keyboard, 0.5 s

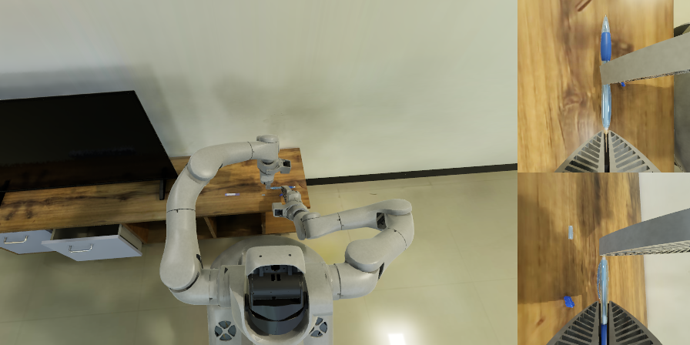R 91 1216 641, -20 56 80, -1 -82 57, 7. L 16 1211 649, 0 100 1, 4 1 -100, 1. Camera 1264, -2 86 52, 100 2 0

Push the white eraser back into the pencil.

R> x6 L> d4 x1
